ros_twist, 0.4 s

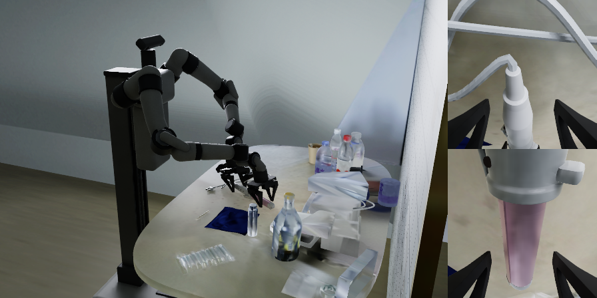R 520 -106 20, 23 -1 -97, 51 85 11, 59. L 381 -14 19, 31 -19 -93, 54 84 1, 62. Camera 888 -1669 821, -31 89 -34, 95 33 0

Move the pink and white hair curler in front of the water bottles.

right_twist: {linear: {x: -0.001, y: 0.000, z: -0.001}, angular: {x: 0.00, y: -0.01, z: -0.01}}
right_gripper: {position: 0.060}
left_twist: {linear: {x: -0.002, y: 0.004, z: -0.003}, angular: {x: 0.01, y: 0.01, z: 0.00}}
left_gripper: {position: 0.063}
